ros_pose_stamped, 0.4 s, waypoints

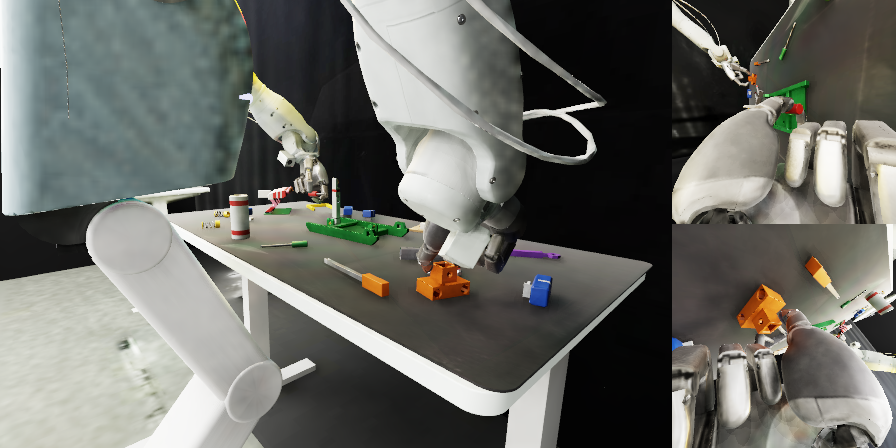R 298 -410 43, 17 47 -86, -94 33 0, 42, tips -40 -70 204, -36 -118 203, -18 -75 101, 2 -78 93, 20 -85 82. L 457 132 92, -71 -56 -43, 50 3 -87, 11, tips -41 90 191, -42 110 193, -21 77 100, 0 79 94, 18 86 83. Camera -139 -683 200, 63 75 -19, 77 -64 0
right_pose: {position: {x: 0.2984, y: -0.4103, z: 0.0435}, orientation: {x: -0.558, y: 0.788, z: 0.149, w: 0.213}}
right_gripper: {position: 0.0418}
right_thumb: {thumb_x: -0.0402, thumb_y: -0.0699, thumb_z: 0.2040}
right_index: {index_x: -0.0356, index_y: -0.1178, index_z: 0.2031}
right_middle: {middle_x: -0.0175, middle_y: -0.0754, middle_z: 0.1015}
right_ring: {ring_x: 0.0023, ring_y: -0.0776, ring_z: 0.0935}
right_little: {little_x: 0.0200, little_y: -0.0848, little_z: 0.0817}
left_pose: {position: {x: 0.4574, y: 0.1322, z: 0.0920}, orientation: {x: -0.474, y: -0.699, z: 0.511, w: 0.159}}
left_gripper: {position: 0.0109}
left_thumb: {thumb_x: -0.0411, thumb_y: 0.0903, thumb_z: 0.1910}
left_index: {index_x: -0.0421, index_y: 0.1097, index_z: 0.1928}
left_middle: {middle_x: -0.0206, middle_y: 0.0775, middle_z: 0.1000}
left_ring: {ring_x: -0.0005, ring_y: 0.0792, ring_z: 0.0939}
left_little: {little_x: 0.0179, little_y: 0.0860, little_z: 0.0827}

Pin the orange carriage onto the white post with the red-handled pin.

right_pose: {position: {x: 0.2993, y: -0.4072, z: 0.0308}, orientation: {x: -0.558, y: 0.788, z: 0.150, w: 0.212}}
right_gripper: {position: 0.0442}
right_thumb: {thumb_x: -0.0400, thumb_y: -0.0703, thumb_z: 0.2039}
right_index: {index_x: -0.0354, index_y: -0.1172, index_z: 0.2029}
right_ring: {ring_x: 0.0023, ring_y: -0.0775, ring_z: 0.0935}
left_pose: {position: {x: 0.4572, y: 0.1325, z: 0.0917}, orientation: {x: -0.474, y: -0.699, z: 0.511, w: 0.160}}
left_gripper: {position: 0.0000}
left_index: {index_x: -0.0421, index_y: 0.1096, index_z: 0.1928}
